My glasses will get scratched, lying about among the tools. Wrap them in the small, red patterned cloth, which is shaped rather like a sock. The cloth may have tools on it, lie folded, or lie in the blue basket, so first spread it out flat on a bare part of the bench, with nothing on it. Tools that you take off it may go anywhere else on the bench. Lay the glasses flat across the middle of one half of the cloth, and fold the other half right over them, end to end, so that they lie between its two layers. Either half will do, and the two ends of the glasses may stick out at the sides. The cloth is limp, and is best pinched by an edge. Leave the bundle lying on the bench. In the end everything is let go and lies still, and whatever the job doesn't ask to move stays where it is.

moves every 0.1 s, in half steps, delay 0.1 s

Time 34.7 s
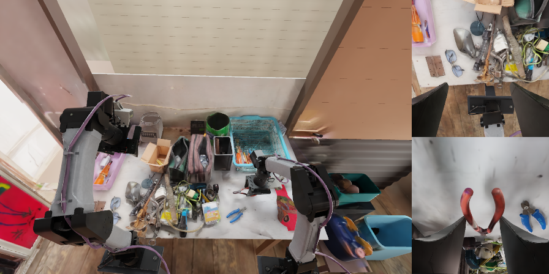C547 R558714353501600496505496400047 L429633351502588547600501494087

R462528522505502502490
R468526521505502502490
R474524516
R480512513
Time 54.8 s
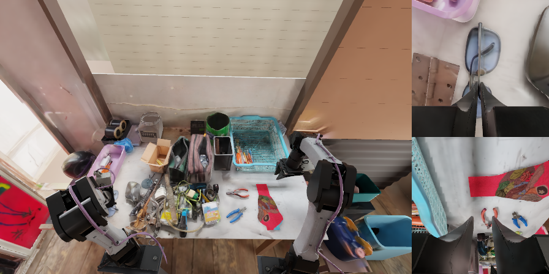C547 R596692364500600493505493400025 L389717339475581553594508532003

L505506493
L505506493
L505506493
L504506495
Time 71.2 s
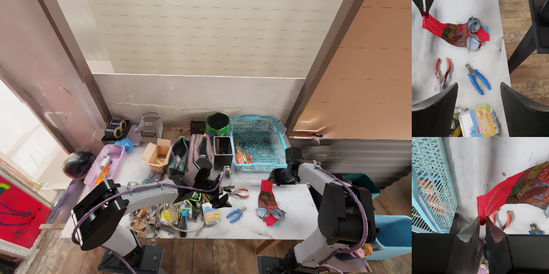C547 R587694359500594535503535406008 L533673327592538494494499400059

R497468400514496504493
R494490395503494505493
R495506387494494506493
R494526390487494505493
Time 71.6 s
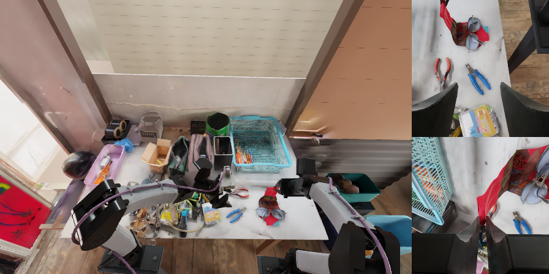C547 R588689343500592539503539408008 L533673327592538494494499400059

R493538393481494503493
R492556400477494503493
R494566404477494503493
R495578410474496502493
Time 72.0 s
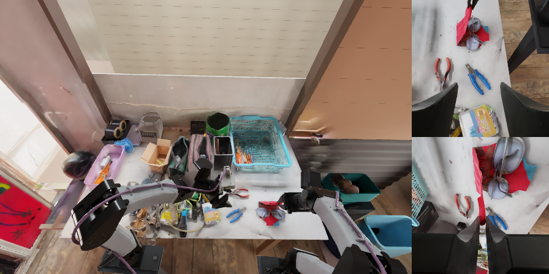C547 R588695328500596528503528404008 L533673327592538494494499400059

R495584414474496502493
R496582432475496500493
R499580446477496499493
R498566462479496500493
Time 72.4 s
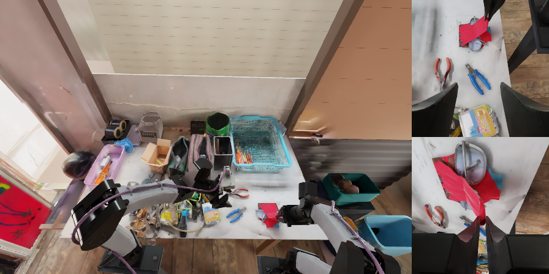C547 R588707318499599516503516401008 L533673327592538494494499400059

R497552468479498500493
R496534475487498500493
R498522479493498499493
R496514484
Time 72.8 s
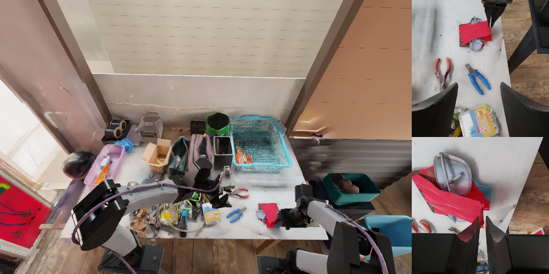C547 R589712316499600509504509400008 L533673327592538494494499400059

R495512482
R495512482
R495512482
R494510485
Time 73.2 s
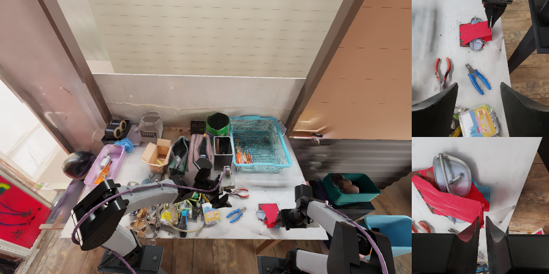C547 R588713315499600508504508400008 L533673327592538494494499400059

R495506491
R498500496
hold
hold
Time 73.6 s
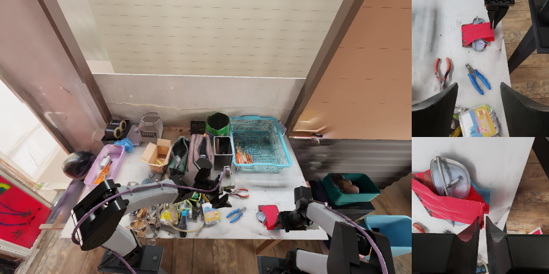C547 R588714314499600507504507400008 L533673327592538494494499400059

hold
hold
hold
R498500501500500500517
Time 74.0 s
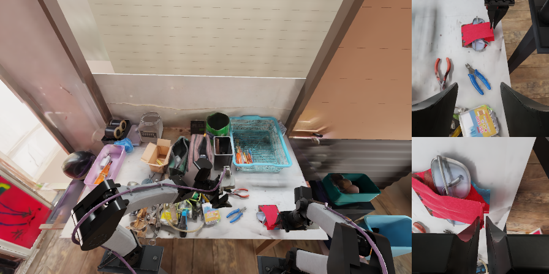C547 R588714314499600508505508400008 L533673327592538494494499400059

R498500501500500500517
R498500501500502500513
hold
hold
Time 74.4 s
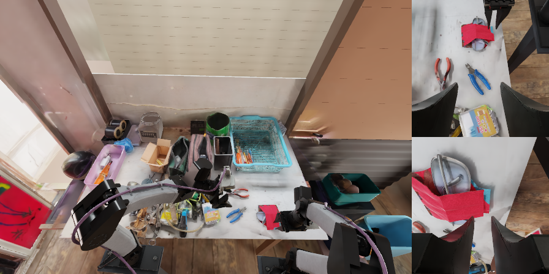C547 R588714314499600508505508400023 L533673327592538494494499400059

hold
R503492505504502500500
R505484513511500499500
R508464528524500494500
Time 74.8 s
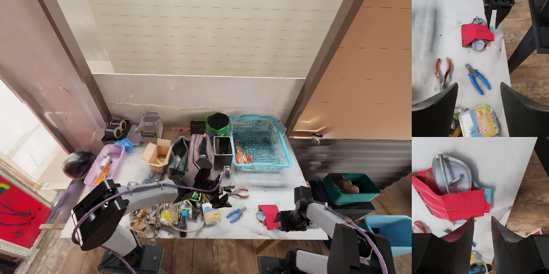C547 R588713315500599510505510401023 L533673327592538494494499400059

R512450539534500491500
R519432549516502496523
R523422551495502503523
R528420562482502505530
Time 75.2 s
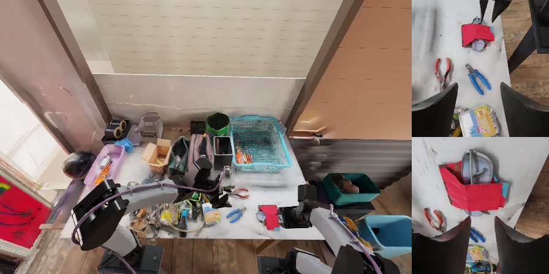C547 R589704319502599516505516401046 L533673327592538494494499400059

R532422569487500505517
R526442554488500504516
R521458539493500504507
R516474526
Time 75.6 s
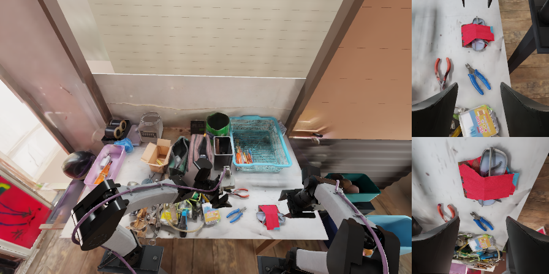C547 R593694328500600508504508400068 L533673327592538494494499400059

R512484519
R509490513
R508490511
R509490513
R509490513
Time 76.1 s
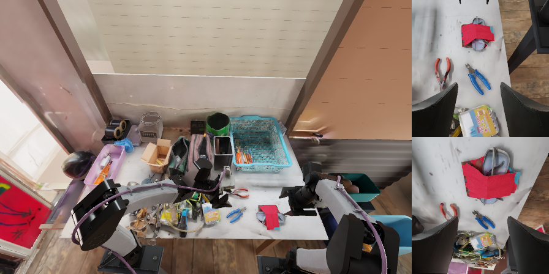C547 R593693328500600508504508400069 L533673327592538494494499400059

R506492511
R501496506
hold
hold
